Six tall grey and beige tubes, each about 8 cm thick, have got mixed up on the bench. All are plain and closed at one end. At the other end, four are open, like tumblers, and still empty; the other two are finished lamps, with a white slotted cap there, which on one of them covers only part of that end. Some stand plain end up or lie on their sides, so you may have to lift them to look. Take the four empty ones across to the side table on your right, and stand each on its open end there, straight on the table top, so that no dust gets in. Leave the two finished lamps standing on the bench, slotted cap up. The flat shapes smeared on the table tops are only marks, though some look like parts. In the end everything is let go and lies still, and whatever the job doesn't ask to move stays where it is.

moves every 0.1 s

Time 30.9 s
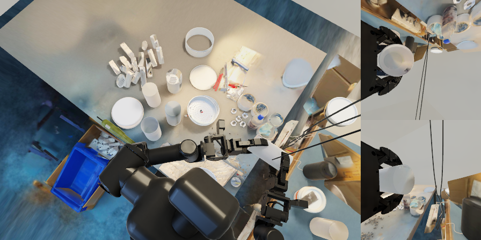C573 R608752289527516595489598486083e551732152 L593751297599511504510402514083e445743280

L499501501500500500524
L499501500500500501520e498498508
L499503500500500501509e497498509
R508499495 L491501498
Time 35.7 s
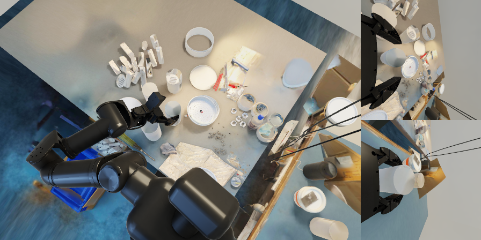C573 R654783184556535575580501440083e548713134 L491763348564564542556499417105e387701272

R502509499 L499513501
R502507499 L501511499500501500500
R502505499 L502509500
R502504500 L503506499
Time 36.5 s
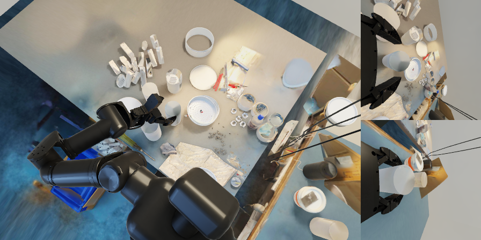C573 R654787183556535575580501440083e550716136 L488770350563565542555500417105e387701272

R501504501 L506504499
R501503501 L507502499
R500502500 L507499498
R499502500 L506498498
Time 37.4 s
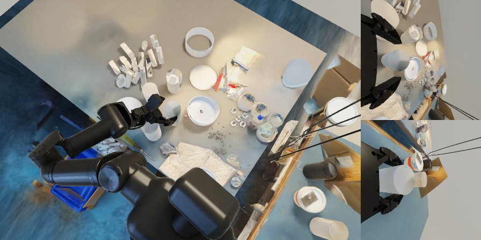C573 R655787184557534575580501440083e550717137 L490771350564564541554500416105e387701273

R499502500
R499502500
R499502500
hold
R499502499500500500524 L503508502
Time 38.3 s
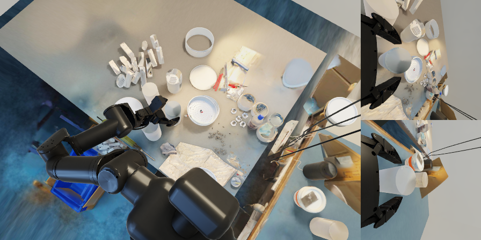C573 R654788183557535575580501440107e550717136 L493781352565564541554499416105e390706278

R498484495 L505522503
R496478493 L503514502
R495475492 L502509501
R495480493 L501504501501500500460e503506497
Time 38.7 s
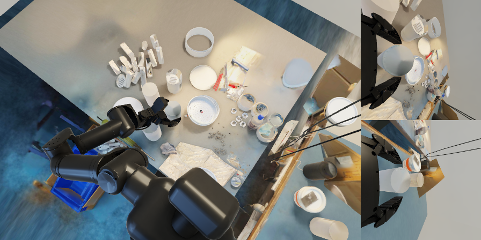C573 R653779181556534575580501440106e546711132 L494786353565564541554500416103e392708279

R497486494 L500502500501500500460e502504496
R496484494 L500491499500499500462
R495479494 L500481500500499500477
R488482503 L501469501500500500483
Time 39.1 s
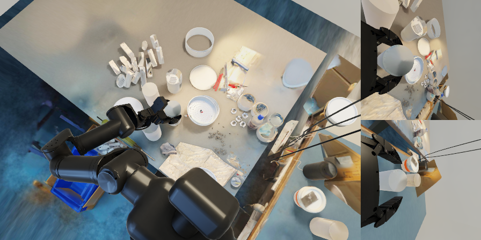C573 R650773180557534575580500440106e543706129 L494782352564565541555499416080e391708278

R482487513 L500463502501500500483
R484493513 L501471503502500500483
R485495514 L501472502500500499490
R483496516 L500467500
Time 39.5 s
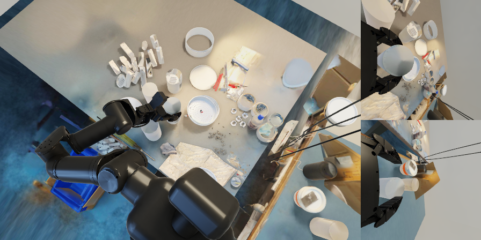C573 R644770185557534575580500439106e537702128 L494770352564565540555498416080e389705278

R483496516 L501465503500500499490e499500495
R481496519 L502466501493497495490e503507497
R478495523 L504461500487495491490
R475495526 L512469497487495491490
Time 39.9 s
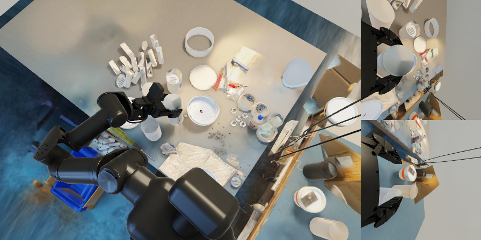C573 R636768194557534575580500439106e532699127 L496757350568566533557481420080e390706278

R475495526 L519482492486494491490
R475495526e495485495 L524494485484494491490
R476495526e499484494 L525498485485495491490
R474497526503498505500 L524501483484495491490
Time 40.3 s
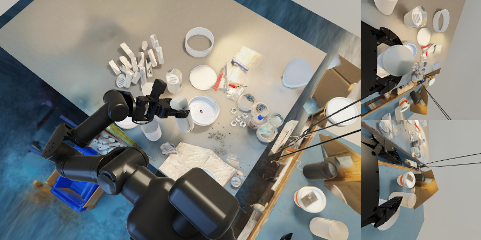C573 R627766204556535575580502439106e529695126 L505755343573564524559457432080e394711281

R474496526506497508500 L524502483484495490490e512518498
R475496526507497510500 L525503483484495490490e513519496
R476495526508497512500e509489495 L525504482484495490490
R476495526508496512500e512490495 L525504482484495490490
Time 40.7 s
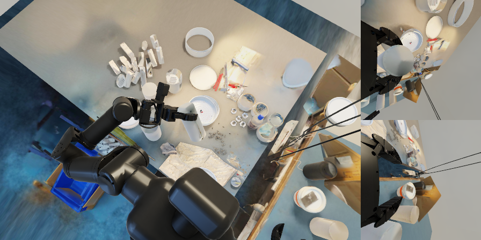C573 R617765215548534581580521444106e530692125 L515757336580558515556434450080e399718280

R475497525508496512500 L525505482483494491490
R476496525508496512500 L525504482483495491490
R477496526508496511500 L525504481483495490490
R477495526508497511500 L525505481483495490490
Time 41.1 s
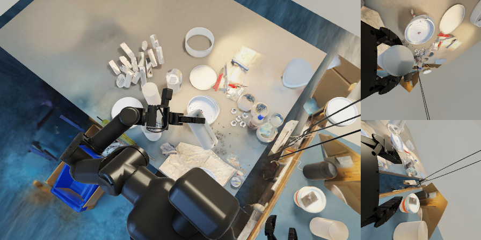C573 R607764225538532587577540451106e533691124 L524759328586550508550418473080e404724276

R477495526508497512500 L525506480483495490490
R478495527508496511500 L525506481483495491490
R479495527508496511500 L525505481483495491490
R479495527509497511500 L525505481483495490490
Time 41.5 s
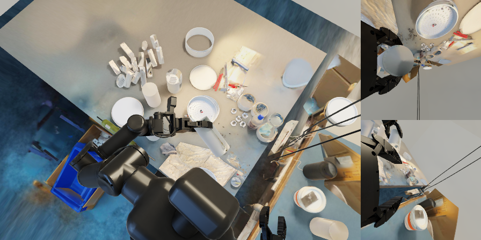C573 R598762235528527592571559461106e536693124 L534762320592540504540408498080e411731270

R479495527509497511500 L525505481483495490490
R480495527508496511500 L525505481483495490490
R481495527508496511500 L525504481483495490490
R481495527508497511500 L525505481483495490490
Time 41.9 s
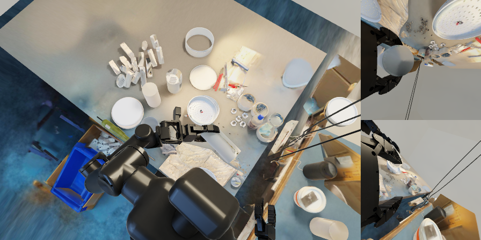C573 R590761246520520596561574472106e539698126 L544766313596529503527407524080e418736263

R481495527508497511500 L525504481483495490490
R482495528508497511500 L525504481483495490490
R484497528508497511500 L525504481483495490490
R485498528507497509500 L526505480483495490490e512505494
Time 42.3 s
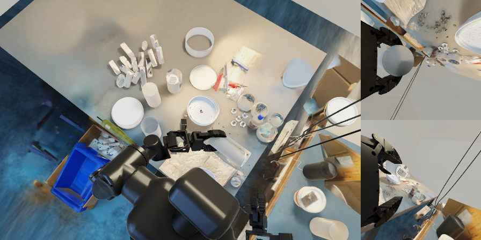C573 R583760257513512598549586483106e541705129 L553768306599516505512413548080e426739256

R487498527506498507500 L524505481485496491490e508503500
R493498518504499505500 L516503485491499494490
R496499513 L513501489495499496490
R498500512 L514499491496498496490
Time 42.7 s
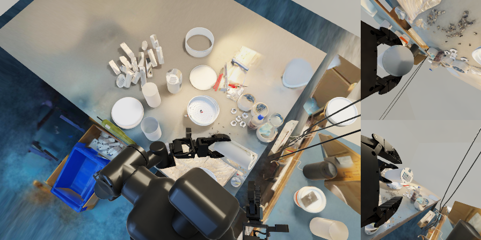C573 R579759264510508599544589488106e542711132 L559771301599510507504419559080e428740256

R497500511 L514500490496499497490e500501508
R498499509 L511500492497499498490e496500514
R499499506 L507498493
R500499506 L507497493
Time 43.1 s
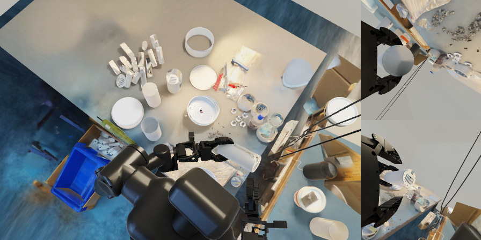C573 R578759267510508599544589488106e542713134 L563772298599509508502422562080e428740258

R500500506 L506497496
R500499506 L506497496e499500510
R500500505 L506497496e498500512
R501500505 L507497494
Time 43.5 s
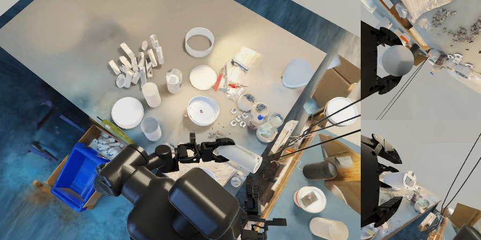C573 R578759269510508599544589488106e542715135 L564773296599510508502421562080e428741261

R501500506 L507496494
R501501504 L505497497
L503496499e499500507
L502495500e499500507
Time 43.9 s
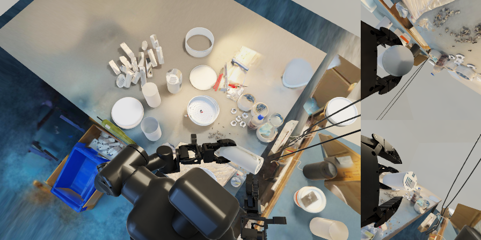C573 R578759270510508599544589488106e542716135 L566774296599510508502422562080e428741261

L502495499
L502494499
L502494499
L502495500
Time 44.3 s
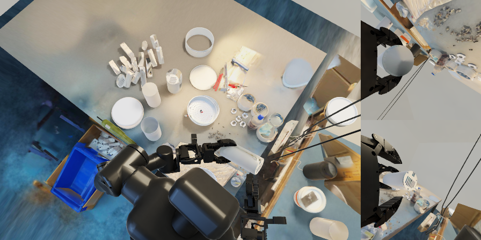C573 R578759270511508599544589488106e542716136 L566773295599509508502421562080e428741262

L501497500
hold
hold
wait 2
R501501509500499501500
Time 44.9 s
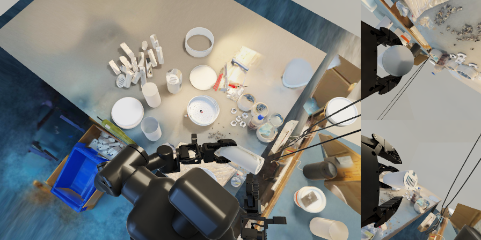C573 R578760271511508599544589488106e542717136 L566773296599508508502421562080e428741262

R503502519
R503501527501499501500
R503502531
R502501529 Le497499508
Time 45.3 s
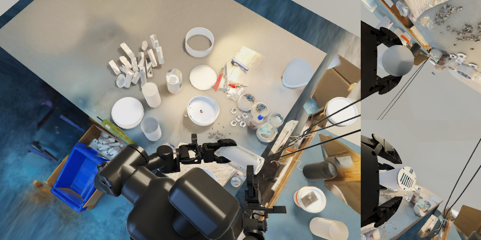C573 R580761281510509599543590488106e545724143 L566772295599508508501422562080e428741262

R502500524 Le497499509
R501500516
R500499510
R500500504500499500460
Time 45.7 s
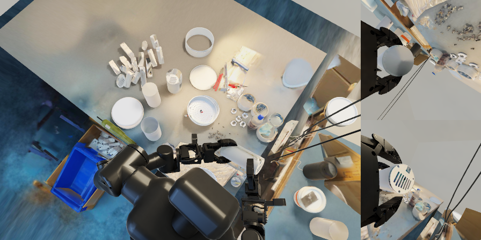C573 R580761287510508599543590489106e546728147 L566772295599508508502421562080e427740264

R499500501500499500460
R500500500500499500463
R500499500500500500478
R500500500500500500482
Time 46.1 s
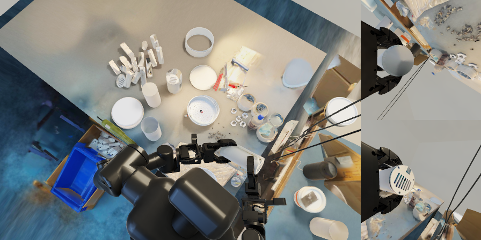C573 R580761287509508599543590489083e547728147 L566773296599508508502421562080e427740264

R500500500500500500482
R500500500500500500482
L500500499499500499526
L500500499499500499526
L499501500500500500521
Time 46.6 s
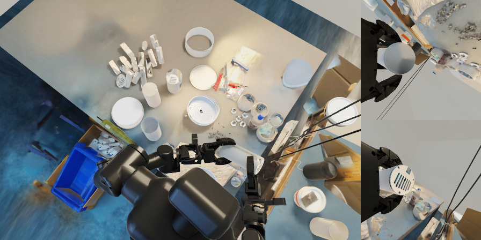C573 R580762287509509599543590488083e547728147 L566771295599507508500422562099e427740264

R500498500 L498504501500500501510
R506494496 L489503500
R513491491 L480502499
R518488488498499496490 L471501497501500501500
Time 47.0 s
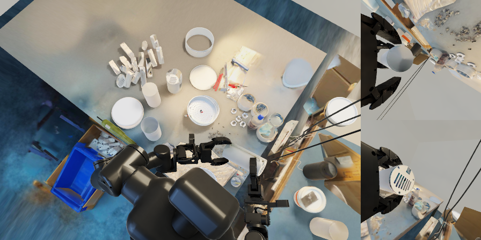C573 R584760285509509599543589488083e549727146 L561771295599507508501421562106e423738265

R520488488496499493490 L466500496
R513494500495499489490 L465496501505503504500
R504503512493498487490 L467493507509504507500
R498504517493497488490 L471487515513505508500
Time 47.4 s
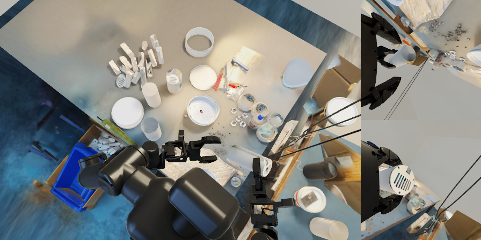C573 R588761285509518598557580480083e554725145 L548769297599513504509416554106e411731267

R497502518494497487490 L474487516515506509500
R496503518494498487490 L476484520516507509500
R495504517494498488490 L477484519516507509500
R495503517494497489490 L478484520516506509500
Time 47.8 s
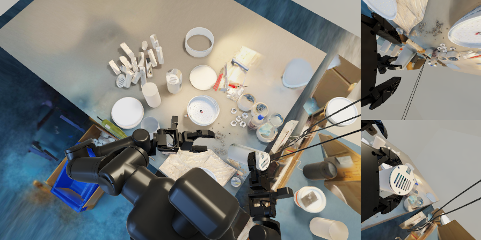C573 R587764291510527596571565474083e558728149 L538762305597526499525408531106e402722277

R495503516494497489490 L478485520516506510500
R496502516495498489490 L477485520516507510500
R495503515495498489490 L476485520516507510500
R496504515495498489490 L474487518516507510500
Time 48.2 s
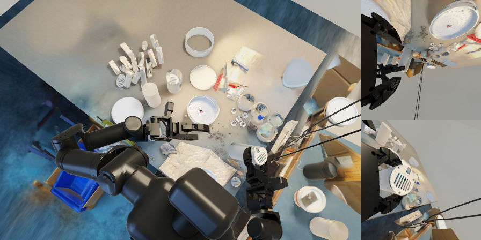C573 R586768297513535593581550470083e561731154 L529756313592540498540408506106e395710285

R496504514495498490490 L473489517516507509500
R497506513495498490490 L471493516516507510500
R497507512495498490490 L469495515516506510500
R498508510495498491490 L468497513516506510500e490485489
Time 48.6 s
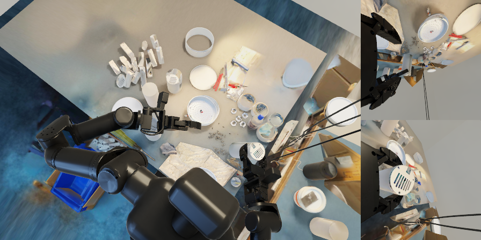C573 R584771301516541590588535469083e564733159 L517753319585552500551416481105e389700287

R498507509495498491490 L467499512515506510500
R499508508495499491490 L467500511515506509500
R498508508496499491490 L466502510516506509500
R498508508496498491490 L466503507516506510500
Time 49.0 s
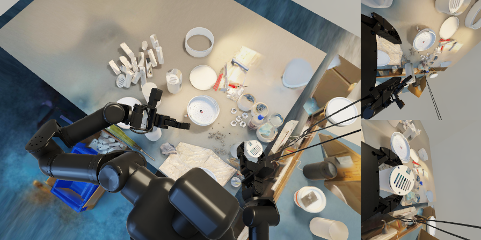C573 R584775304519545587592522468083e566735163 L506753323579562505558429460105e386696281

R498509507495498492490 L466504506515506510500
R500508506496499492490 L467506504515507509500
R500507505496499492490 L466507504515506509500
R499509504496499493490 L467508502515506509500
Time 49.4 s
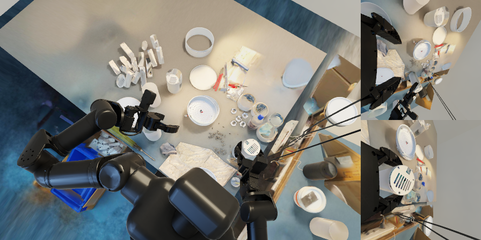C573 R583779305523549584595509470083e568736167 L492756325570570513561450439105e384695271

R500508505497499493490 L467509501515506510500
R500509504498500495490 L467509500515506510500
R500508503498500497490 L467510500514506509500
R501506502 L468512500514506509500
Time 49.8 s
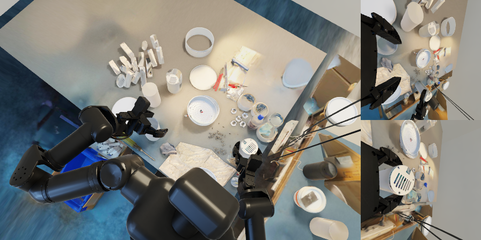C573 R583784306525551582596501470083e568737169 L478760327562575524560474424105e383692257

R502504502 L469513499514506510500
R501502502 L482509495507504506500
R500501502 L485510495503502503500
R501500502 L482511500505502504500
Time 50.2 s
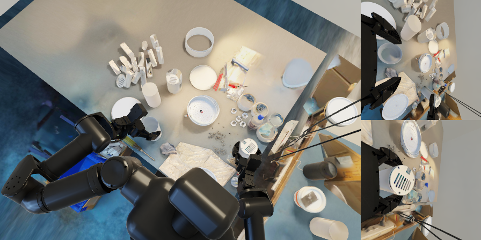C573 R583785306525551582595501470083e568737170 L468763328556576533556494417105e383685248

R501500501 L480513498504502504500
L487509497502501502500
R501501501 L489510498501500502500
L491510499
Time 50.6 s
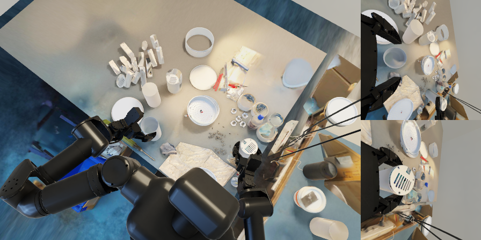C573 R583785307525551582595501470083e568737170 L464766328555576535555500416105e383682245

L492510499
R500502500 L493508499
R500502500 L494507499
R500502500 L495507499
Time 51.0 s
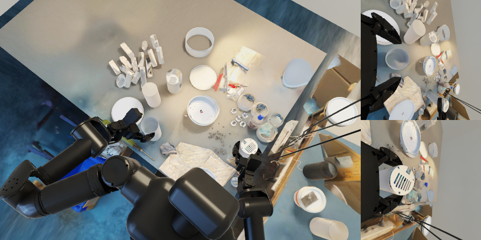C573 R583785307526550583595500470083e568737170 L462769328554576535555500416105e383682245

R500503500 L496508500
R500503499 L498508500
R500503499 L499506500
R500503499 L499503500
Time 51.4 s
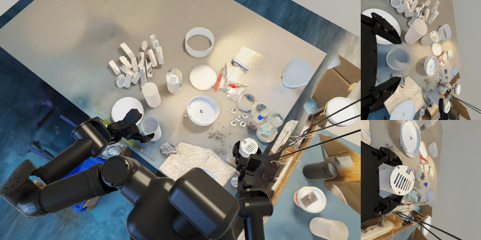C573 R583785307526550583595500470083e568737170 L461771328554576535555499416105e383682246

R500503499 L498501500
R500503499
R500503499 L498501501
R500503499
R500503499
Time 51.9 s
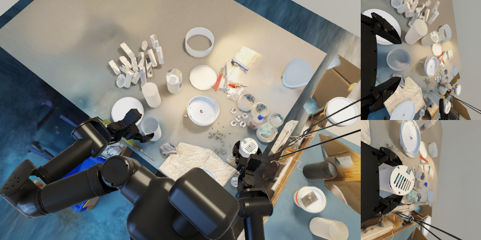C573 R583785307526550583595500470083e568737170 L461772328554577535555499416105e383682246

R499503499
R499503498
R500503498500500500524 L502510502
R500503498500500500524 L503520504
R500501499499500500520 L506529505
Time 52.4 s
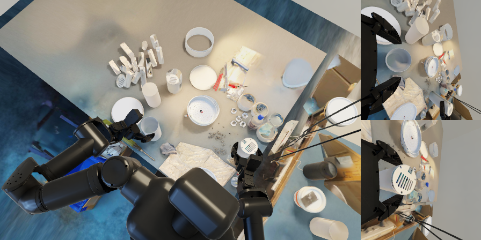C573 R583787306525551582595500470100e568737170 L461777330554577535555500416105e383685249

R500497501500500500510 L507533505
R500488499 L507529503
R500483496 L506524502e505519506
R499478493 L504516502e504515502
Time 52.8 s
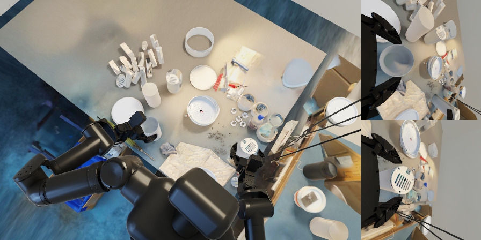C573 R583782305525551582595501470106e568737169 L463788331554577535554500416105e384692254

R498475492 L503510501
R499479494 L502505500501500500464
R499485495 L502501500501500500464
R499485494 L501490500500500500469
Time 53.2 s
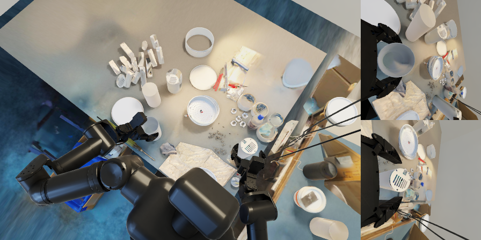C573 R582775303525551582595501470106e569735166 L464789331554577535555500416089e384694254

R499482494502500501500 L500481500500500500482
R499479490505502505500 L502467501501500499481
R497480486507503509500 L501461501500500500481
R497484485508503510500 L501459502500500499490
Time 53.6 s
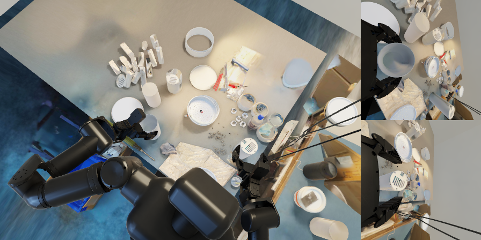C573 R581767300524546585594509468106e567733161 L464779331554577534555499416089e383689251

R498488485507503509500 L501460502
R498491486505502507500 L500467501500500499490
R497489486506502508500 L513473497495499495490e502506498
R497486484508503510500 L524476493490498491490e503517506
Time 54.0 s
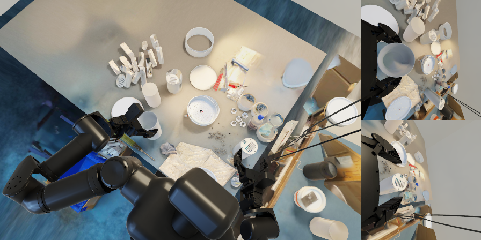C573 R580761294521539590591527467106e562729151 L467765329557577529556490418089e383688249

R497487482508503511500 L533479493488498488490
R497487481508503511500 L533484494487497488490
R498487482508503510500 L533487494487497488490
R497488483507503510500 L533487494487497488490
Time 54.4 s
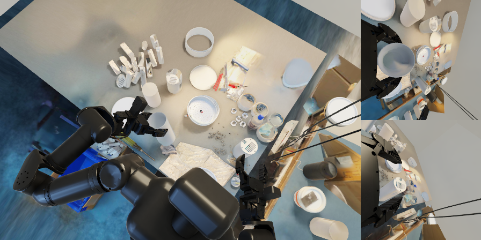C573 R578755287519530593584545468106e555723143 L480759324569570517555463425089e385696256

R497489483507503510500 L534489491486497488490
R497488484507503510500 L534490491486497488490
R497489484507503510500 L534491490486497488490
R497488485507503509500 L534491489485497487490
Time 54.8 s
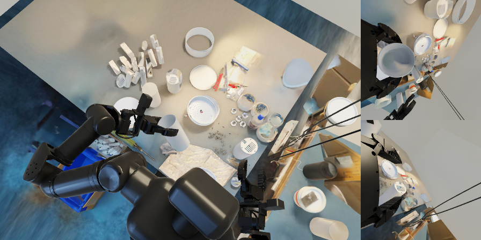C573 R577749281519522596575559471106e549717137 L494756320580560506550439438089e387703263

R498490485507503509500 L534491489485497487490
R498489486507502509500 L534491490485497488490e511520510
R498490486506502508500 L535491489485497487490e512521508
R498489487506503508500 L535490489485497486490
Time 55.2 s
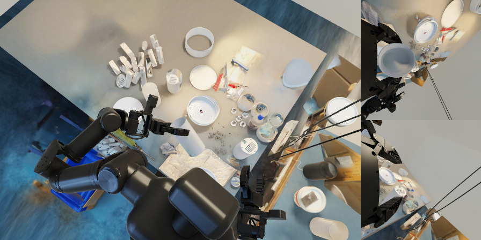C573 R576745276520514597566571476106e543712133 L507753315589546498540420456089e391710267

R497489488506503508500 L534491488485497487490
R497489488506502508500 L535491488485497488490
R498489489505502507500 L535490488484497487490
R499489490505502507500 L535490488484497487490
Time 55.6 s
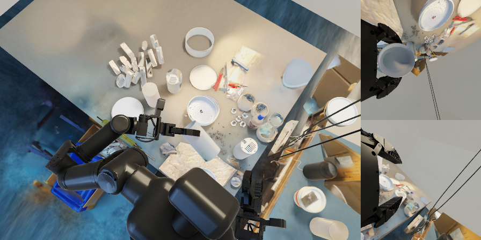C573 R575740271522508597557580480106e539708130 L521750311595529494527406478089e396717268

R499488491506502507500 L535490488485497487490
R499489491505502506500 L535490488485497486490
R499489492505502506500 L535489487484497486490
R499487493505501506500 L535489487484497487490
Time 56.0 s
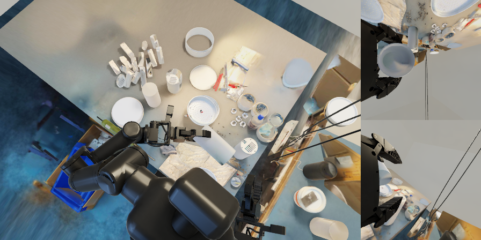C573 R575735268525503597548586485106e536704129 L534747306599511495511401500089e405726265

R500487498504501505500 L535488488485497487490
R501487502503501504500e495499500 L534488488485497486490
R501490505502501503500 L534488488484497486490
R502494506 L534489488484497487490
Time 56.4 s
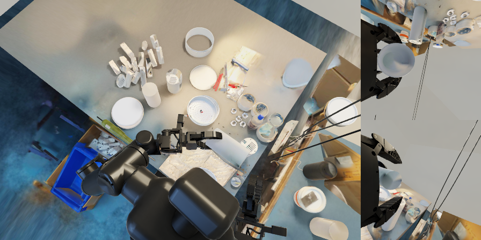C573 R575732268526501597544589488106e535703129 L548745301600493500493403523089e416734260

R501496506 L534488489486497487490
R501497505 L530489490488498489490
R500498504 L521491492492499492490
R500498503 L517492494495499495490e508504506
